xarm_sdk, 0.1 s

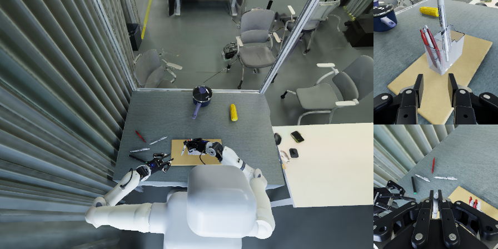R 406 78 256, 36 77 -52, 70 -59 -39, 10. L 337 179 177, 58 -69 -44, -78 -62 -7, 34. Camera 2 47 1259, 47 3 -88, 3 -100 -2
right.set_servo_cartesian([405.9, 78.3, 256.1, -143.2, -49.3, 20.2])
right.set_gripper_position(100)
left.set_servo_cartesian([336.8, 178.6, 177.3, -170.5, -63.5, -60.5])
left.set_gripper_position(328)

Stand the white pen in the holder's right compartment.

right.set_servo_cartesian([420.2, 50.9, 272.0, -150.6, -51.2, 25.9])
right.set_gripper_position(0)
left.set_servo_cartesian([332.1, 195.6, 164.5, -168.3, -55.3, -65.8])
left.set_gripper_position(327)
